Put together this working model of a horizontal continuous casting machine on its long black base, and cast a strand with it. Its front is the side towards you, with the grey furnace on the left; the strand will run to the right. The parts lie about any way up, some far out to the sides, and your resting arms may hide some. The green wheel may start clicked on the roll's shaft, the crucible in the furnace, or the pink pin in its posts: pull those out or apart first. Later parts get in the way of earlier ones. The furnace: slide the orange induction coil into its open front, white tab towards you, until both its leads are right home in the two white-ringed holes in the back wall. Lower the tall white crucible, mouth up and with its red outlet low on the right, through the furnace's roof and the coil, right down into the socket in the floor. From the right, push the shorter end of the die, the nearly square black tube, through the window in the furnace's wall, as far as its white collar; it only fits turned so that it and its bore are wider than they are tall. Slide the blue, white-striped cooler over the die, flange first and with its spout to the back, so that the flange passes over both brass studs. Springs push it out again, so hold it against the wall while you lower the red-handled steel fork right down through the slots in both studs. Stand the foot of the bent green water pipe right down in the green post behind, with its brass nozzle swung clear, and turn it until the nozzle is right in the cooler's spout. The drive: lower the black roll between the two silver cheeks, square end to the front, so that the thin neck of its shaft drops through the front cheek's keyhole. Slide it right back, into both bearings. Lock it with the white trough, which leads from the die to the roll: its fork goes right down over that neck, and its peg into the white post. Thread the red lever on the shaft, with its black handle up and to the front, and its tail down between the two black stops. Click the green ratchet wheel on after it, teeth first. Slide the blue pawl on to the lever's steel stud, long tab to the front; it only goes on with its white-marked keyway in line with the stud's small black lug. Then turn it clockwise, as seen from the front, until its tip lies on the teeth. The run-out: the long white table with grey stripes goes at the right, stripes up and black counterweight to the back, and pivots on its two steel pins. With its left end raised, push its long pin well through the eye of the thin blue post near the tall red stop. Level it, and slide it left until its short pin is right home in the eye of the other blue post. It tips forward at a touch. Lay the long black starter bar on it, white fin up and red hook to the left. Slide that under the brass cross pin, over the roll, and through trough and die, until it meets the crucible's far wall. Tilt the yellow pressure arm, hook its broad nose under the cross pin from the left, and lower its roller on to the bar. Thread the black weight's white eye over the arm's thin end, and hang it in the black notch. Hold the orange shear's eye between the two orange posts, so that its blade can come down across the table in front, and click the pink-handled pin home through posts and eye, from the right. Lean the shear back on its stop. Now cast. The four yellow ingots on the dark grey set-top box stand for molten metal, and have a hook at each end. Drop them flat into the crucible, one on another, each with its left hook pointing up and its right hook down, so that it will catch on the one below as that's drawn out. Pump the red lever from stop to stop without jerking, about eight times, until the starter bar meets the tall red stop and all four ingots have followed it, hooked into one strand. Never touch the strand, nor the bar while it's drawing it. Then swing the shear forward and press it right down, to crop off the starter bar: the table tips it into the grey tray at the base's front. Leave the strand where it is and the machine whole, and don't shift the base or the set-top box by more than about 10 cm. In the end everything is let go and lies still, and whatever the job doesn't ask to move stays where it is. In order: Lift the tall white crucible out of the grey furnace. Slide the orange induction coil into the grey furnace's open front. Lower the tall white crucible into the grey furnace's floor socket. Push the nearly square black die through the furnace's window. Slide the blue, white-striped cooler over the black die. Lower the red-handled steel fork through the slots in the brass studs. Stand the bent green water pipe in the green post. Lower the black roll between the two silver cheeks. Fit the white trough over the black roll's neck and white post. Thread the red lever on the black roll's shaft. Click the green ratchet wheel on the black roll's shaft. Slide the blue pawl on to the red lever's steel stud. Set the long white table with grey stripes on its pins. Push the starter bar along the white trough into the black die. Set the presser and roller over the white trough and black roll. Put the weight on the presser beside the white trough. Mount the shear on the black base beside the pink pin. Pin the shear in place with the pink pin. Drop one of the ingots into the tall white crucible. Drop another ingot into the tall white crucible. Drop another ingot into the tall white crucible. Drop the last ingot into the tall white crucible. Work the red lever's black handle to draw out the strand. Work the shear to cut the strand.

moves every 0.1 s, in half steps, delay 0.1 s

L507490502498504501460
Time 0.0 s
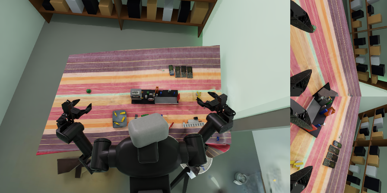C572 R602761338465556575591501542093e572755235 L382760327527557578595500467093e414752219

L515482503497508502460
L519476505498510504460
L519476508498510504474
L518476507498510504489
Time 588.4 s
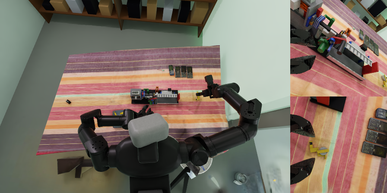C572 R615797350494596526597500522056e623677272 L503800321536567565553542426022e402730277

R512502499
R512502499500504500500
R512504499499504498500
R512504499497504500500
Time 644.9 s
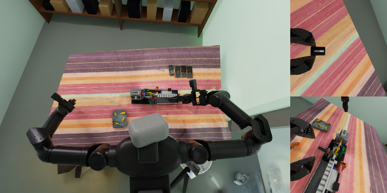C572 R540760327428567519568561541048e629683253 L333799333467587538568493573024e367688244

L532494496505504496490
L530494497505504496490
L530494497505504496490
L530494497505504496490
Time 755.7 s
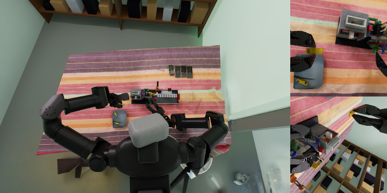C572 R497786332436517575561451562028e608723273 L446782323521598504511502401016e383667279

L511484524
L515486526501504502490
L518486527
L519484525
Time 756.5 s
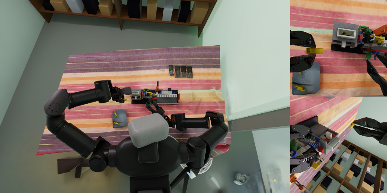C572 R497786332436517575561451562028e608723273 L452776332521598504507502400016e389663285

L517490522500504500490
L521490521
L524490522500502497490
L523490520500502497490
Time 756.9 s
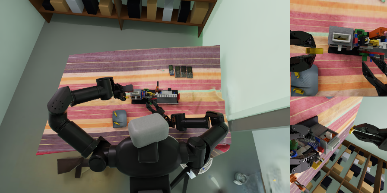C572 R497786332436517575561451562028e608723273 L455774336521598503505502400016e393662287

L523490520499504498490
L526490521
L525490523
L522492519500502497490
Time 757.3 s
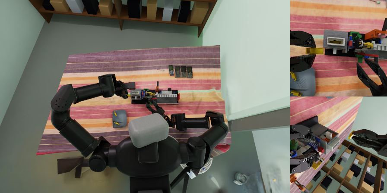C572 R497786332436517575561451562028e608723273 L459772340522598502503501400016e396662290

L523496517e511508512
L525500516500504497490
L529500515
L528500517499504498490
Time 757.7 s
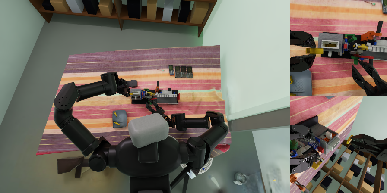C572 R497786332436517575561451562028e608723273 L464771343524597501501501400016e399662292

L527500515
L525500516500502497490
L522500513
L521500511499502498490
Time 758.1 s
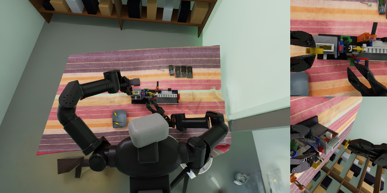C572 R497786332436517575561451562028e608723273 L468771345524597501499501400016e403663295

L520500510
L515500506502502499490
L511506504
L510510503
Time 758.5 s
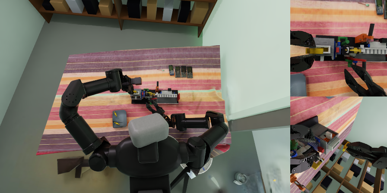C572 R497786332436517575561451562028e608723273 L471771347525597500498501400016e405663297

L510512503
L509510506499502498490
L509510506
L506510505
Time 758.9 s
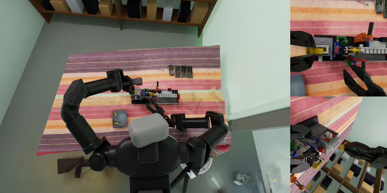C572 R497786332436517575561451562028e608723273 L472773347525597500498500400016e406665298

L507510502
L506510505
L506510505
L506510505
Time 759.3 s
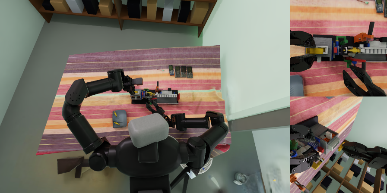C572 R497786332436517575561451562028e608723273 L473775348525597499497500400016e407666299

L508508504
L508508504
L508508504502502499490
L508508504
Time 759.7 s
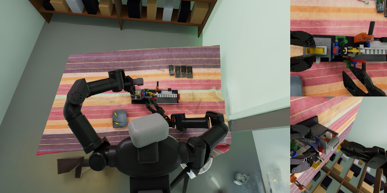C572 R497786332436517575561451562028e608723273 L474777348525597499497500400016e408667299

L505506504
L502502503
hold
hold
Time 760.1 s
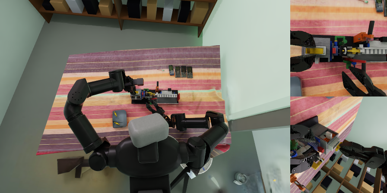C572 R497786332436517575561451562028e608723273 L474777348526597499497500400016e408668300

hold
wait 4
L500504500500500497490
L500508500501500494490
L497512500
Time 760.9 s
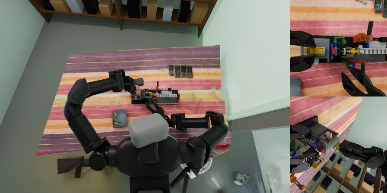C572 R497786332436517575561451562028e608723273 L475778349527596500496501400016e408668300

L496510498
L496508498
L497508500
L497512500
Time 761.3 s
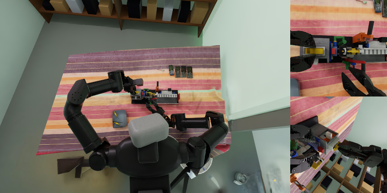C572 R497786332436517575561451562028e608723273 L475779349528596500496501400016e407669299

L497510500
L499506498
hold
hold
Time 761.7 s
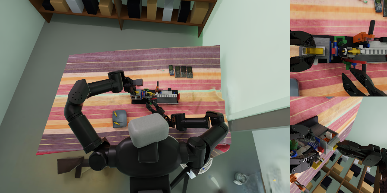C572 R497786332436517575561451562028e608723273 L475780349528596500496501400016e407670300

hold
L497502500499500498514
L497502500499500498508
L497500500500500500506
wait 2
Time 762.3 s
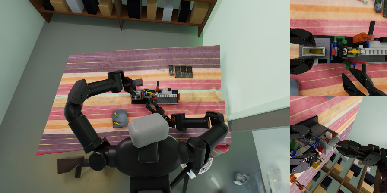C572 R497786332436517575561451562028e608723273 L475781349529596500496501400023e407670299

hold
hold
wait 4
L500488500
L500476500
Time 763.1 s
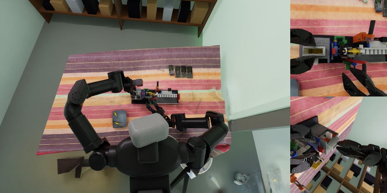C572 R497786332436517575561451562028e608723273 L474780348529596500496501400023e407670299

L501468502
L503472500
L495484494500496497540
L483492485500494497540
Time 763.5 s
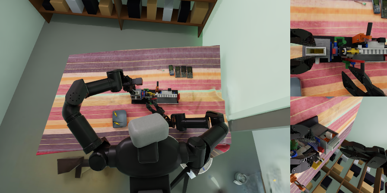C572 R497786332436517575561451562028e608723273 L474776348529596500497501400027e406667298

L478494481500496497534
L478494481500496497516
L478496481500494497506
L483496485
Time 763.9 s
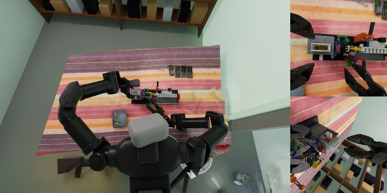C572 R497786332436517575561451562028e608723273 L470775345530595501500502400065e400667295

L483502485499496498500
L481506485500496497500
L477508480500494497500
L478508481
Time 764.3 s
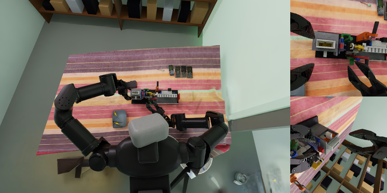C572 R497786332436517575561451562028e608723273 L466775342531595502503502400065e396667291

L479508483499496498500
L479508483500494497500
L479508483502494499500
L483506485
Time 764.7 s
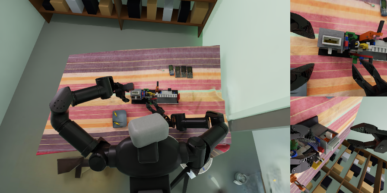C572 R497786332436517575561451562028e608723273 L461777338532595504507502400065e391668287

L485504487500496497500
L481506485
L478508481500496497500
L481508482500496497500
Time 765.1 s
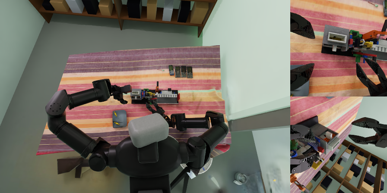C572 R497786332436517575561451562028e608723273 L457778335533594505509502400065e387669284

L479508483500494497500
L479508483
L479508483500496497500
L485504487
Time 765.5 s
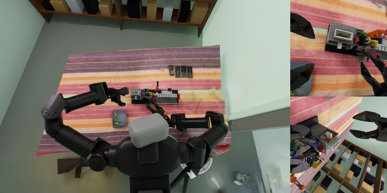C572 R497786332436517575561451562028e608723273 L453780331534594506512502401065e382670279

L485506487502496499500
L482506486502494499500
L478508481500494497500
L477508483
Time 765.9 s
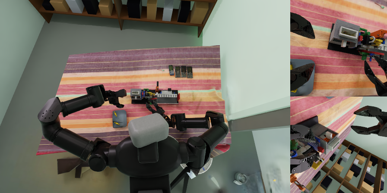C572 R497786332436517575561451562028e608723273 L449781328535593508516502401065e379672274

L479508483500496497500
L481508482500494497500
L479508483500494497500
L485506487
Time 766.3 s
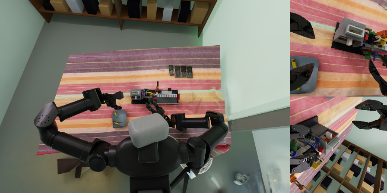C572 R497786332436517575561451562028e608723273 L445783325536593509519503402065e375674268

L485504487499496498500
L483504485500496497500
L478508481500494497500e481522462
L480508480
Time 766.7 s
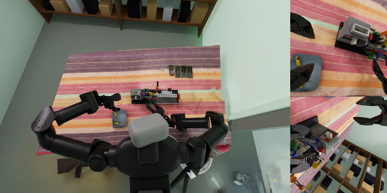C572 R497786332436517575561451562028e608723273 L441784322537592511522503402065e372676263

L480508480500496497500
L479508483500494497500
L480508480500494497500
L485506487
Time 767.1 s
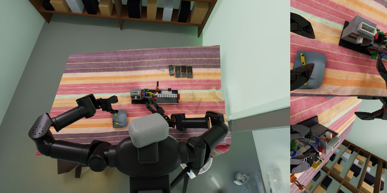C572 R497786332436517575561451562028e608723273 L436786318538592512525503403065e369680255

L485506487500496497500
L482506486500496497500
L481508482500494497500
L481508482500494497500
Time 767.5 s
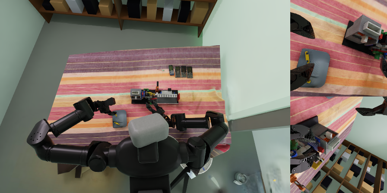C572 R497786332436517575561451562028e608723273 L432787316538591514528503404065e367683247

L480508480
L478508481500494497500
L481506485500494497500
L485506487
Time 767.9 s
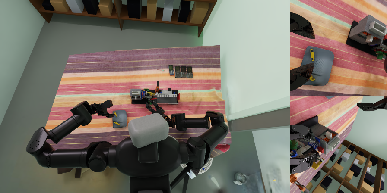C572 R497786332436517575561451562028e608723273 L428789312539591515531503405065e366688239

L486506488500496497500
L488506487
L488504487500496497500
L490502490
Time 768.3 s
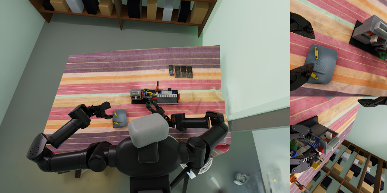C572 R497786332436517575561451562028e608723273 L425790309540590516533502406065e366692232

L491504492
L491504494500498500500
L491502494500496500500
L491502494
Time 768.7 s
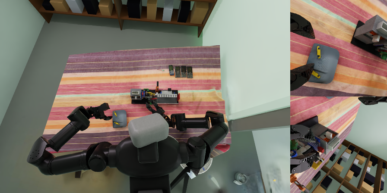C572 R497786332436517575561451562028e608723273 L423791308540590517535502406065e367694228

L492502493
L492502493500498497500
L494502495
L489504496
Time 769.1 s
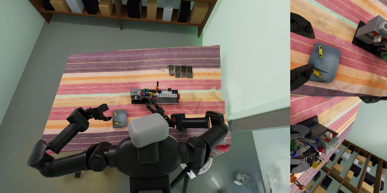C572 R497786332436517575561451562028e608723273 L422791306541590517536502407065e367695225

L490502497
L489502496500496500500
L491502494
L491504494
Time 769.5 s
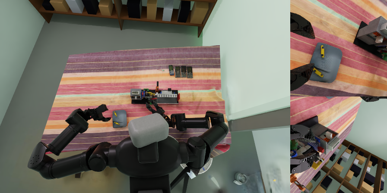C572 R497786332436517575561451562028e608723273 L420792305540590518537502407065e368696222

L494502495
L492502496502498499500
L494502499
hold
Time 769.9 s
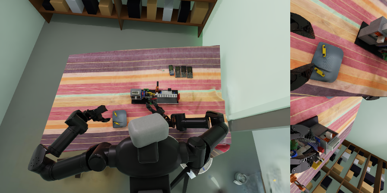C572 R497786332436517575561451562028e608723273 L419792304541589519538502407065e368696220

hold
hold
L502512503501500494500
L508522504501500492500
L507530502500500490500
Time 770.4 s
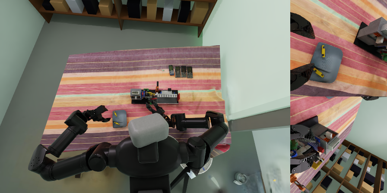C572 R497786332436517575561451562028e608723273 L419793305543588519538502407065e368696220

L510528503502500489500
L505530504502500489500
L503522500500500493500
L503522500499500496500
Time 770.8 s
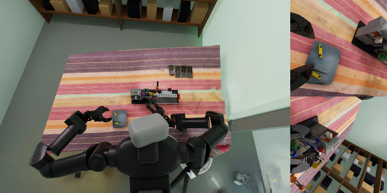C572 R497786332436517575561451562028e608723273 L421799305550584520538500407065e367696224

L511522504501500492500
L510528503501500492500
L507532502501500492500
L507530500501500492500
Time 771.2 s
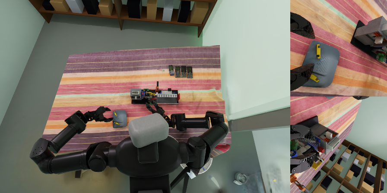C572 R497786332436517575561451562028e608723273 L424803307555581522538500408065e367694231

L500526497
L504526495497502500500e507464585
L512526499e511474584
L510530497
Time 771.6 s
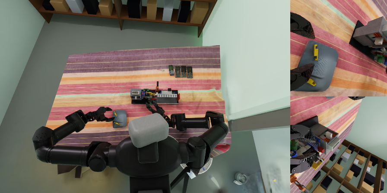C572 R497786332436517575561451562028e608723273 L425807308558578523539499408065e367688245

L510522497497502500500
L510516500
L510518503
L511514504
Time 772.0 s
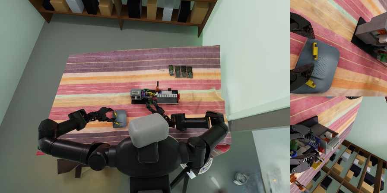C572 R497786332436517575561451562028e608723273 L427811308558579522538498407065e369687254

L508510504
L504506502500500500460
L501502502500500500460
L501500502502500499460
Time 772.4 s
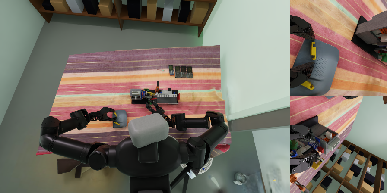C572 R497786332436517575561451562028e608723273 L429813309558579522537498407053e370687257

L499502498500500500460
L499502498500500500460
L499502498498500501460
L499490498
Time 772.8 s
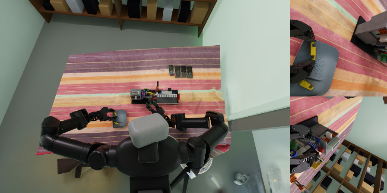C572 R497786332436517575561451562028e608723273 L429813309558578522538498407048e370687257

L499478498
L500478500
L501476502
L502472499
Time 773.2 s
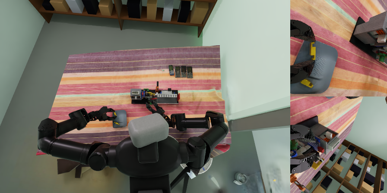C572 R497786332436517575561451562028e608723273 L428810309558579522538498407048e368686253

L504466502
L504466505
L504478505
L504478505e495528444
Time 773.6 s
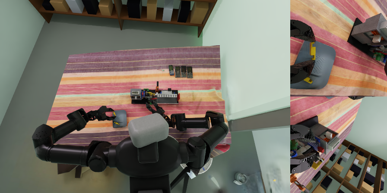C572 R497786332436517575561451562028e608723273 L428804308558579521537498407048e367687244

L503474500e499556410
L504464509
L510460513505498496490
L504462509
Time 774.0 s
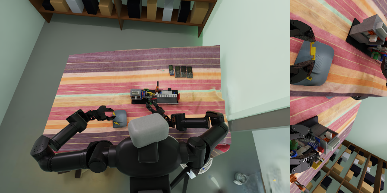C572 R497786332436517575561451562028e608723273 L428800308558579521537497407048e367695231

L504474505
L502486503
L501496502
hold
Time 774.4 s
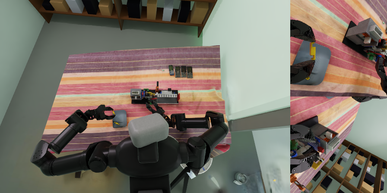C572 R497786332436517575561451562028e608723273 L429796309558579522538498407048e367698226

hold
R507494492497500502500 L510494503502498496490
R515486486492500503500 L519488505505498494490
R521484484490500503500 L525484506508498491490
R520482487491500502500 L526482508508496491490
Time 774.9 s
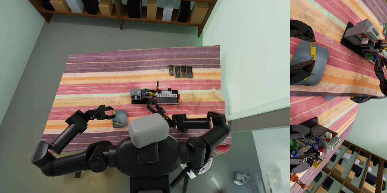C572 R499785330436519575562455564028e610721272 L431794310560576525538500408048e368698225

R519482485491498502500 L523484507507496492490
R519482485491498502500 L525484506507498492490
R517486489493500500500 L519486505505498494490
R514484489491500502500 L519486505505498494490
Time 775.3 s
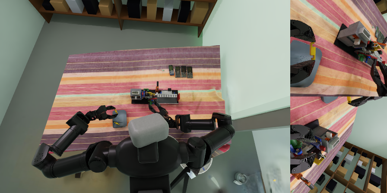C572 R503781327435523573562460567028e615716269 L435792311563572530541502409048e368700222

R518484487491500502500 L520484507507498492490
R520480487492500503500 L525484506507498492490
R519482485490498503500 L522486506507498492490
R519482485491498502500 L524484505506498491490
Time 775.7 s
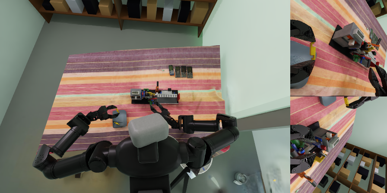C572 R507778324435526571562465570028e619712266 L439789312565568534542504409048e369701220

R520480487491500502500 L522486506507496492490
R519480485490500503500 L523484507507496492490
R516482488492500503500 L521486504505498494490
R514480489492500503500 L519486505507498492490
